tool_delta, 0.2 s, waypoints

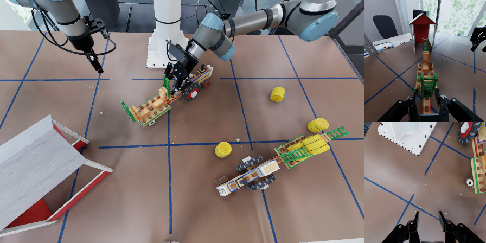R -352 529 510, 0 100 0, 54 0 -84, 55. L -34 557 421, -55 69 -47, -65 0 76, 51. Camera 700, 4 90 42, 100 -5 0

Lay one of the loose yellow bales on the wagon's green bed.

R500500500500500500501 L492442468504489491533
